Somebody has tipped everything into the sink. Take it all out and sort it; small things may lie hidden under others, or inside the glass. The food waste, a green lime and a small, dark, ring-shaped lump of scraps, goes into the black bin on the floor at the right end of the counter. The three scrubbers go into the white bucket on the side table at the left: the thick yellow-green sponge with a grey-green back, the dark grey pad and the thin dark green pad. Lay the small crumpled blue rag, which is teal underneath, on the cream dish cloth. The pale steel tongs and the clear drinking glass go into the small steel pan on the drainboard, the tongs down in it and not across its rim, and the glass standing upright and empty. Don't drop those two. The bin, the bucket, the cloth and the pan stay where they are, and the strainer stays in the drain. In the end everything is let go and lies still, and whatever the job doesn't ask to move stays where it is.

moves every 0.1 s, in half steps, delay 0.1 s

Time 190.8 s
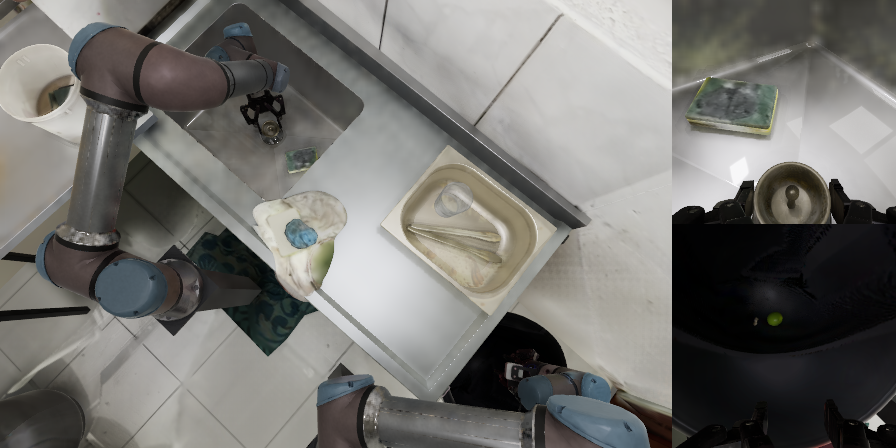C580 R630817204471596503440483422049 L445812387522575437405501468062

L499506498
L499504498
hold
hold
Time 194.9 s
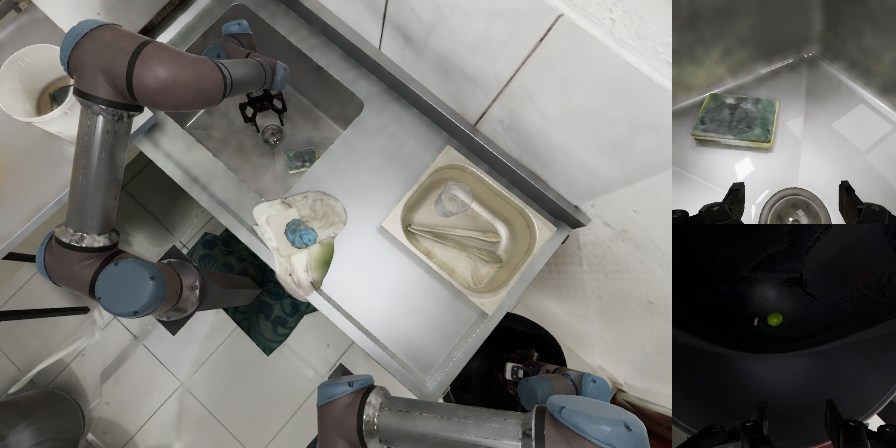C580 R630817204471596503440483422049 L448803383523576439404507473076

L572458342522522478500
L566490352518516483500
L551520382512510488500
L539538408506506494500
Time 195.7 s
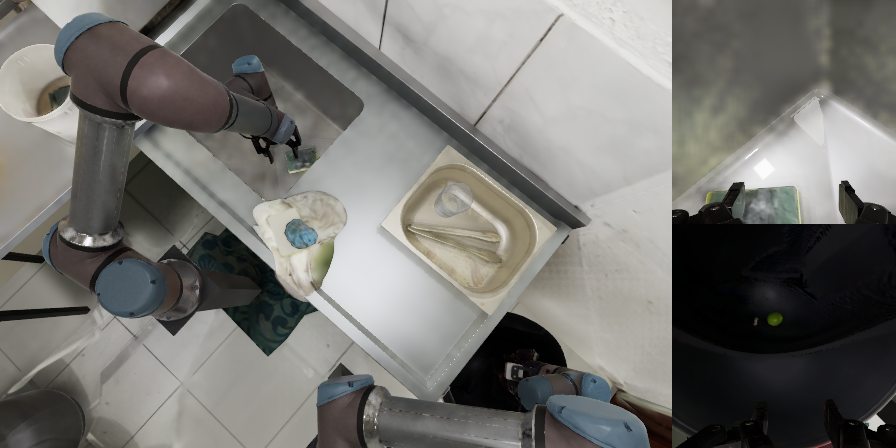C580 R630817204471596503440483422049 L460802358525579445403519484076

L500508493
L500506496
L500504496
hold
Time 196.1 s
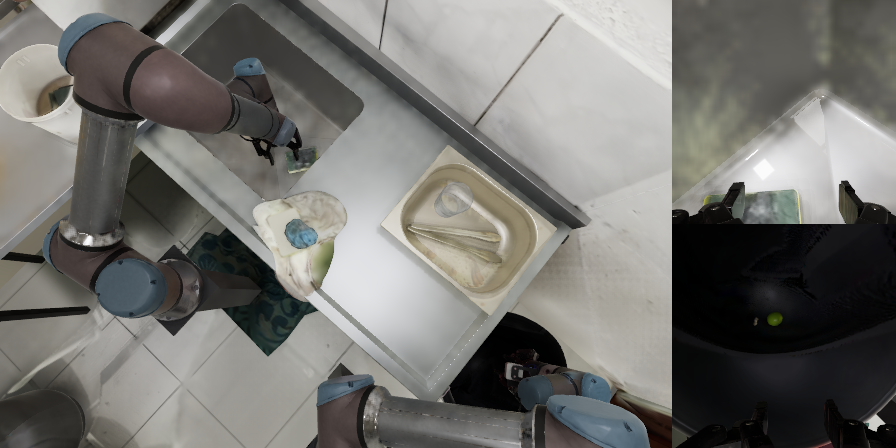C580 R630817204471596503440483422049 L460803357525579444403519484076

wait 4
L507520489503502498500
L515540478507506496500
L519558466509506495500
L522568459509508495500
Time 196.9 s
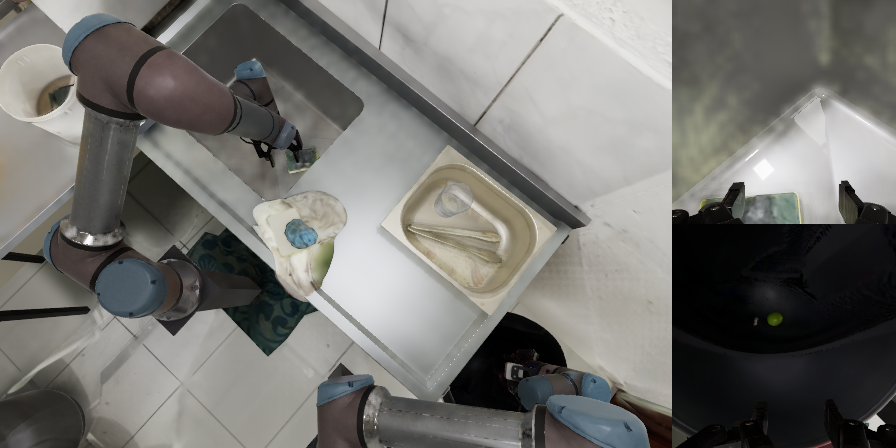C580 R630817204471596503440483422049 L461806355525580445403520485076

L521564460505506497500
L519558461
L514548469
L511538475
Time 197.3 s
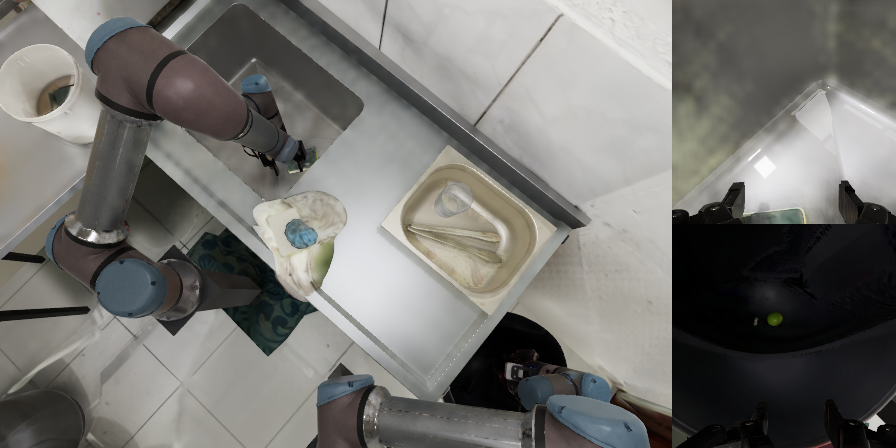C580 R630817204471596503440483422049 L463814350524581446403521488076

L509526483
L506516490
L503508494
L501504497
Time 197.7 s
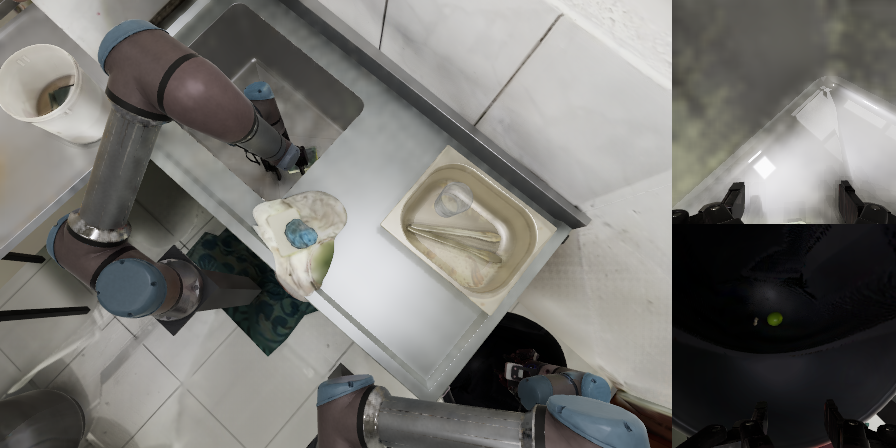C580 R630817204471596503440483422049 L464817348524581446403521488076

hold
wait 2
L496500516
L491502533
L485504553
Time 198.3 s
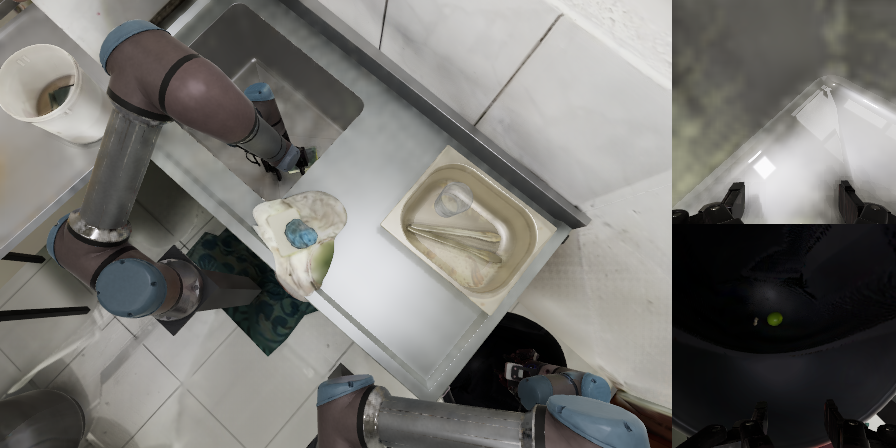C580 R630817204471596503440483422049 L464817349524581446403521488076

L479506570
L478506573
L477504571
L478488562
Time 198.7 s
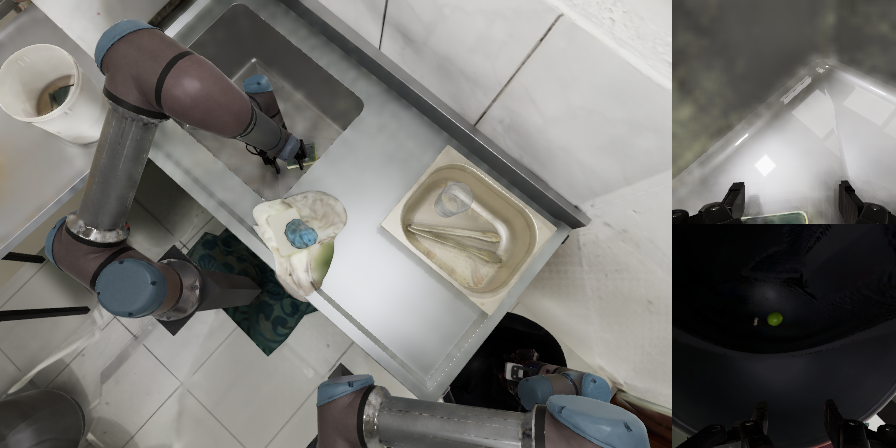C580 R630817204471596503440483422049 L462818357524581446403521488076

L479472552
L477446551
L476424554
L476416554
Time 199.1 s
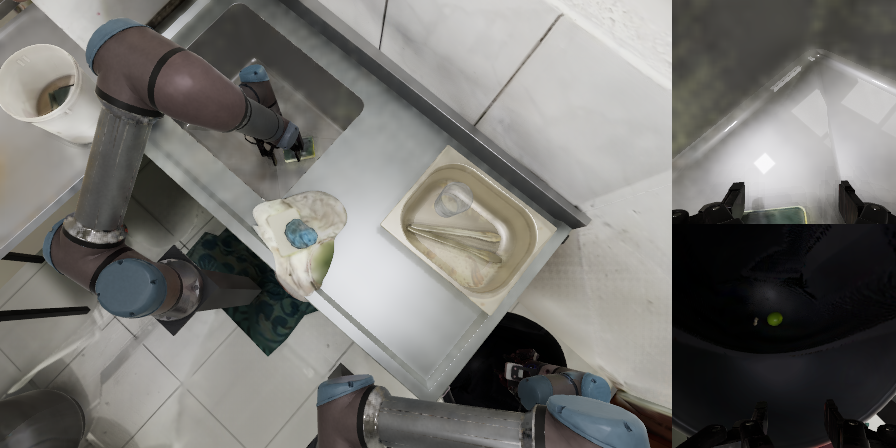C580 R630817204471596503440483422049 L459814363524581446403521488076

L477416551
L483436538
L488456528
L494474517
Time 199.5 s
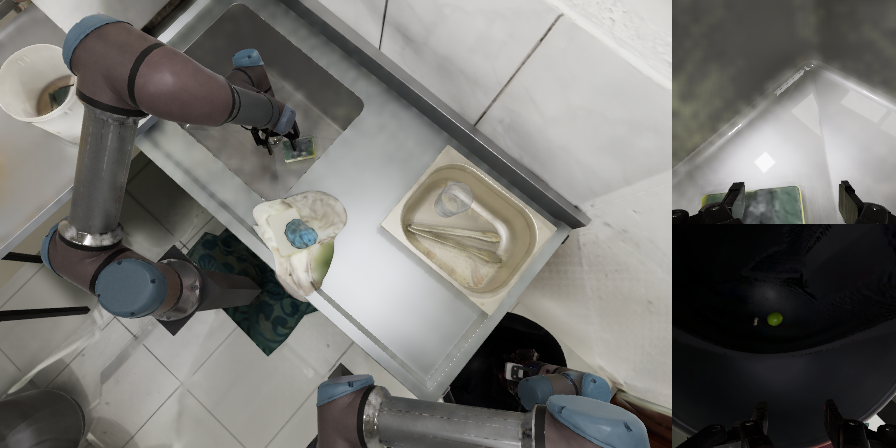C580 R630817204471596503440483422049 L457806368524581446403521488076

L497486511
L500490507
L499494505
L499494503
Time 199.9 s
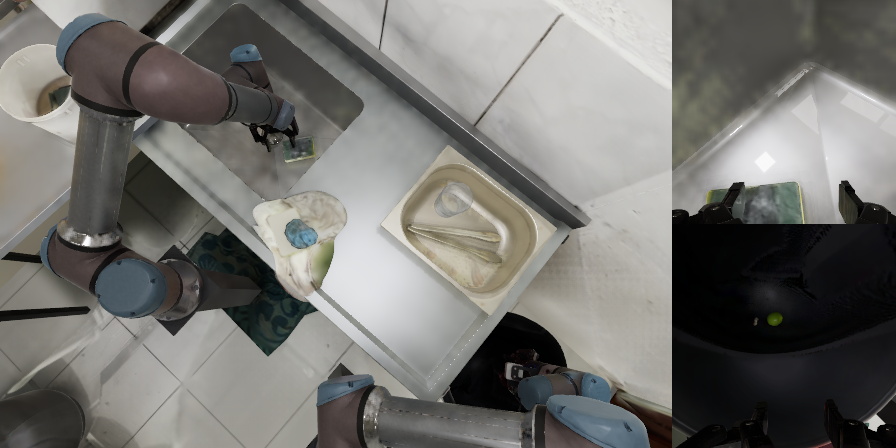C580 R630817204471596503440483422049 L457804369524581446403521488076

L499496503
hold
hold
hold
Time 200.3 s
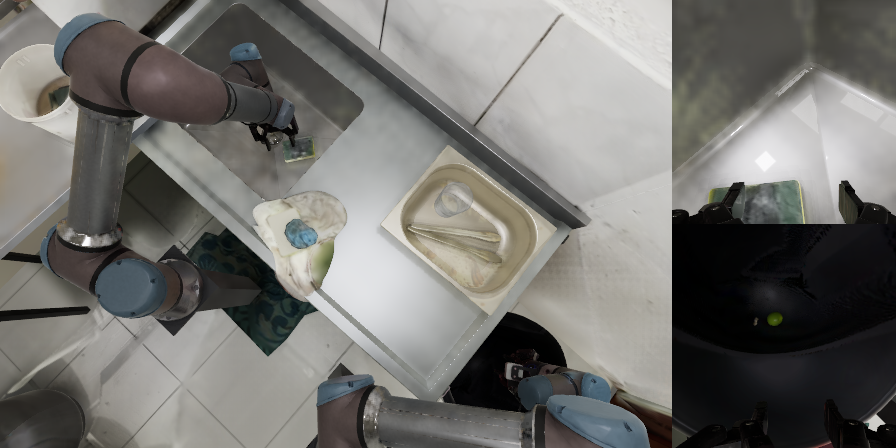C580 R630817204471596503440483422049 L457804369524581446403521488076

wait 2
L484506500510510494512
L469510502518522487512
L459506505532542476512
L455498510544558467512
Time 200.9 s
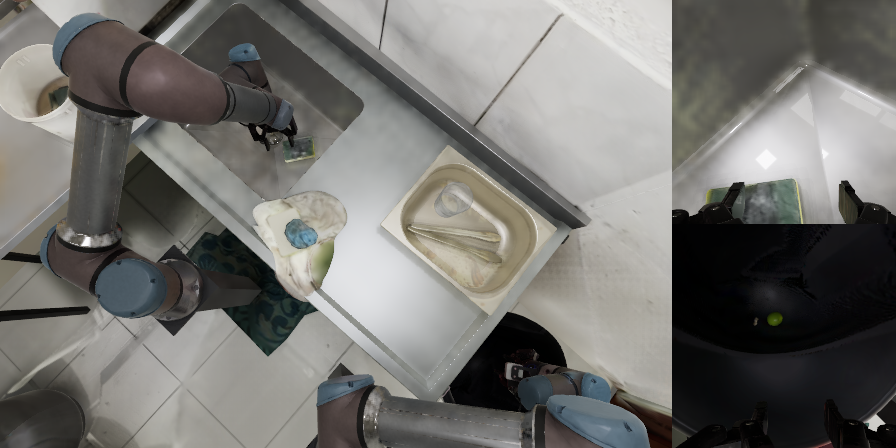C580 R630817204471596503440483422049 L454804369524583449403525495083

L461488513552574462505
L470478515558584461500
L482470517563592461500
L494466517564596463500
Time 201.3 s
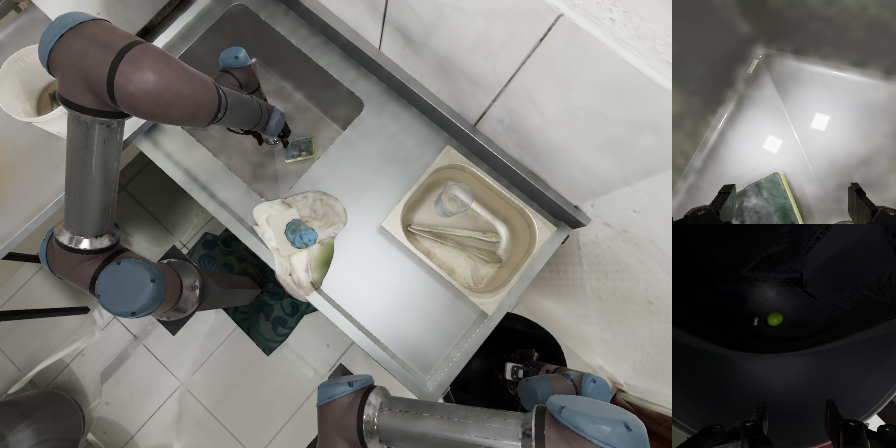C580 R630817204471596503440483422049 L450803371524589461412537531088

L507466517567600463500
L516468516568604465500
L528472516567604468500
L537476515566604470500
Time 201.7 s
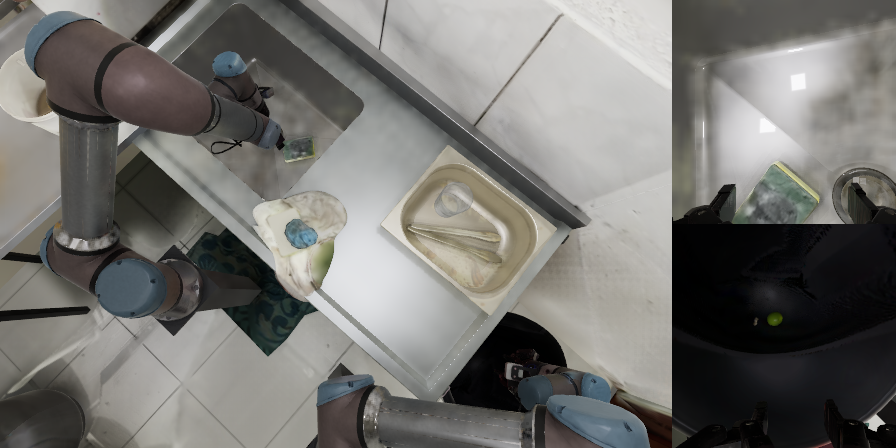C580 R630817204471596503440483422049 L451799373525594476440534573088

L547488512559592477500
L554498513552580481500
L550522506537556488500
L542542501524536493500
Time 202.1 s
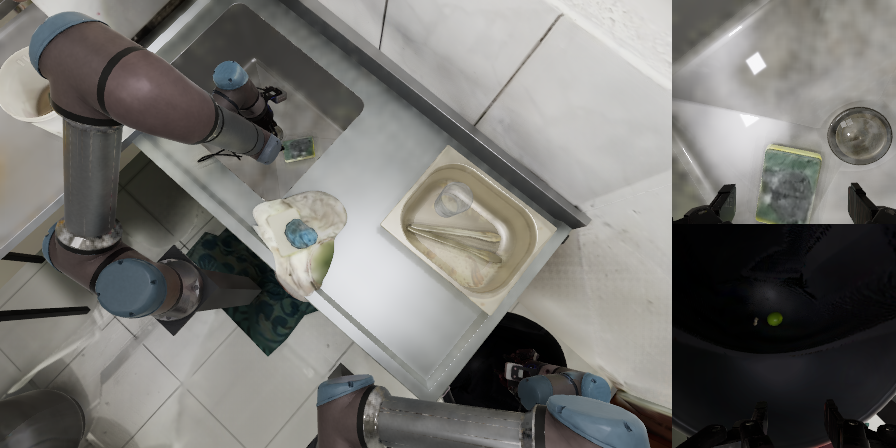C580 R630817204471596503440483422049 L457797375528596490475517595088

L527542495511520496500
L516534495506510499500
L510522497
L503512498
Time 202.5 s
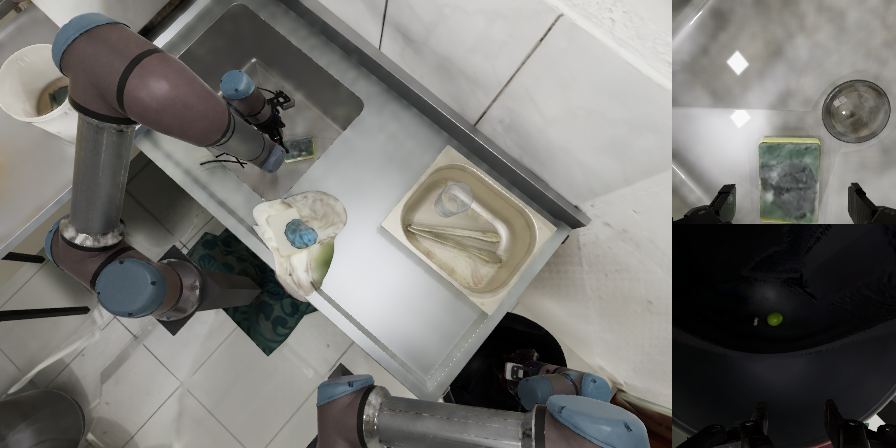C580 R630817204471596503440483422049 L460802375528596493483513598088

L502508499
L502504499
hold
hold
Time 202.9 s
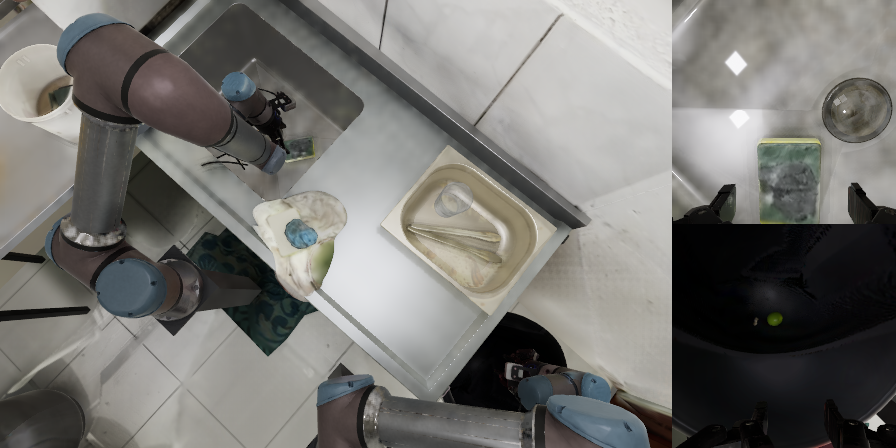C580 R630817204471596503440483422049 L460803375528596493484512598088

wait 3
L506524499
L512550497
L518572494
L522584494
L522580494
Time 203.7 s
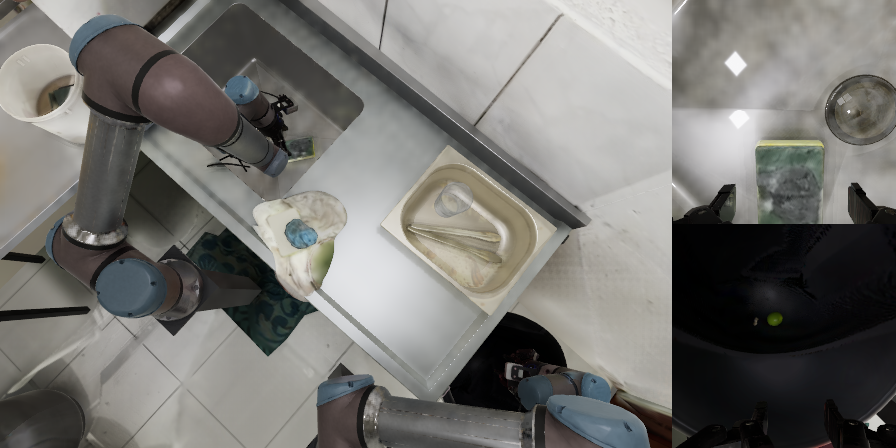C580 R630817204471596503440483422049 L462809374528596493484512598088

L519572493
L516558495
L512546497
L508530498
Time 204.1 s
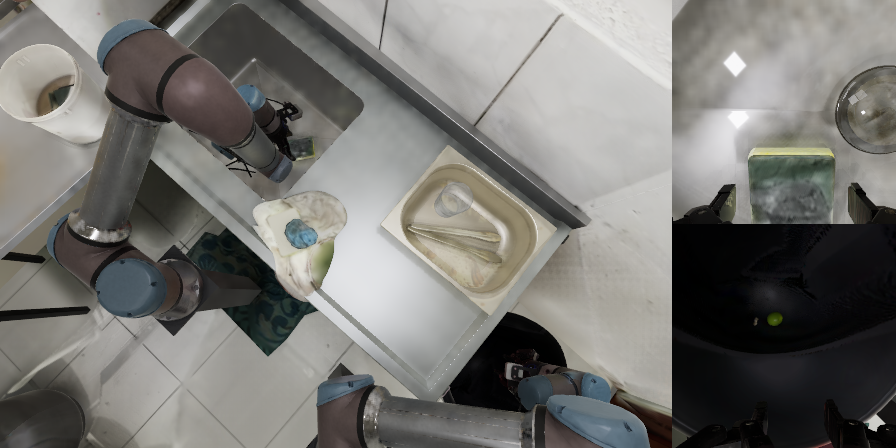C580 R630817204471596503440483422049 L464817374528596493484512598088

L506518499
L502510499
L502504499
hold
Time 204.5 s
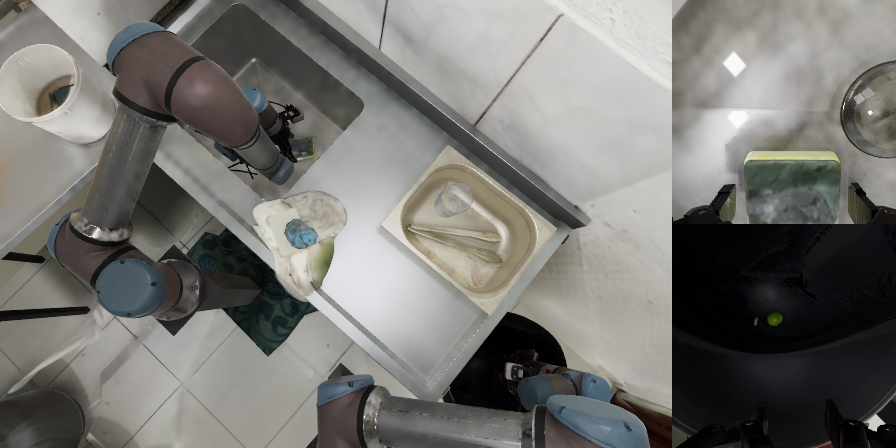C580 R630817204471596503440483422049 L465819374528596493484512598088

hold
hold
hold
L500500500500500500460
L500500500500500500460
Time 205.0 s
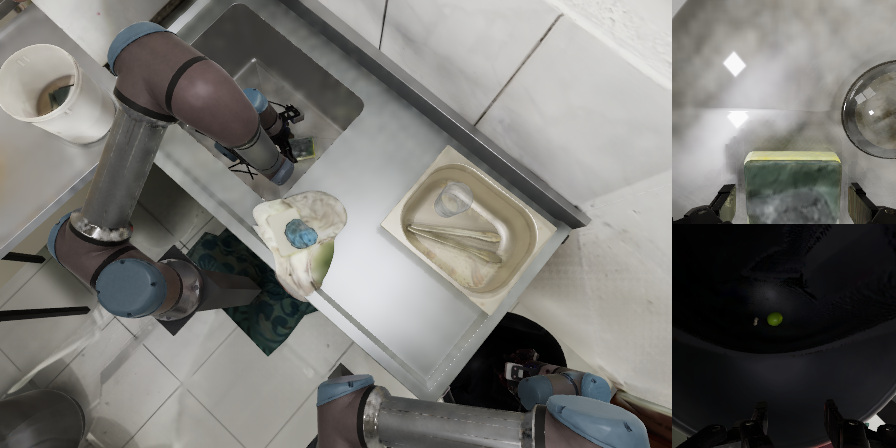C580 R630817204471596503440483422049 L465819374528596493484512598088

L500500500500500500460
hold
L500500500500500500460
L500500500500500500460
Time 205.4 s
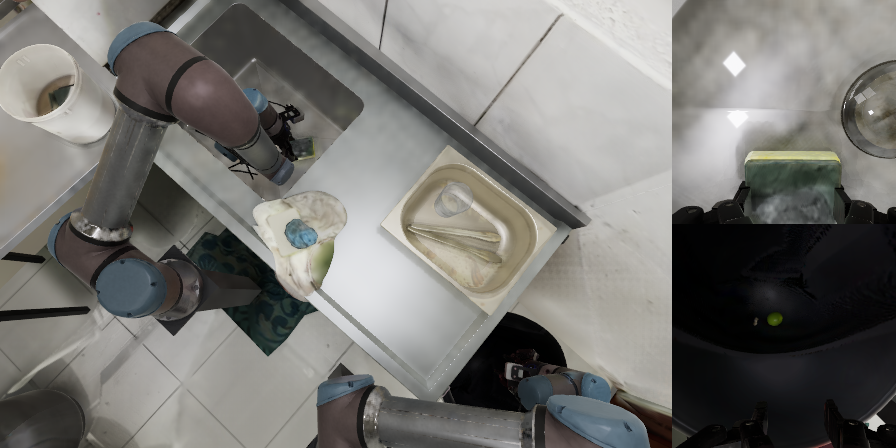C580 R630817204471596503440483422049 L465819374528596493484512598064

L500500500500500500460
L496474500500500500460
L494448501
L487422501
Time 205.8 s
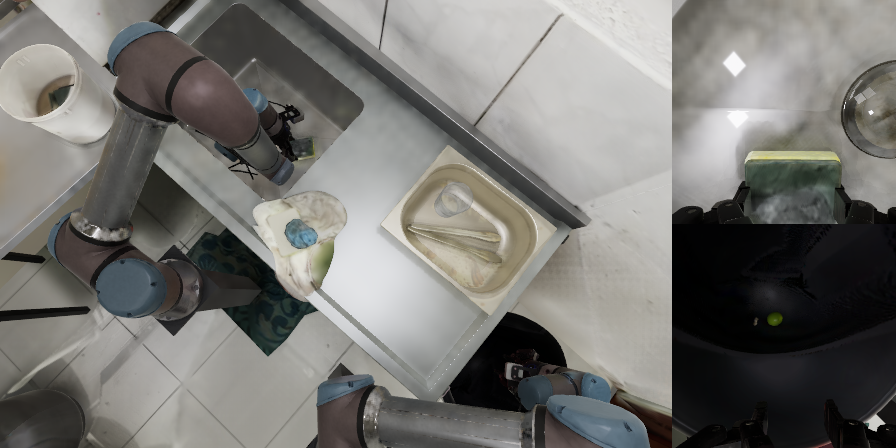C580 R630817204471596503440483422049 L465818373528596493484512598064

L481402504
L459378501
L437360500
L413338498
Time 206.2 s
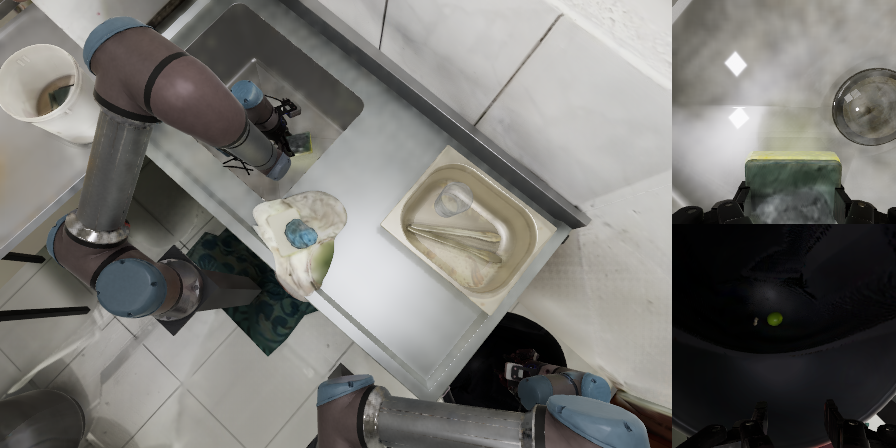C580 R630817204471596503440483422049 L461806374528596493484512598064

L393324496502502499490
L380314494502504499490
L370310493
L365310491503506501490
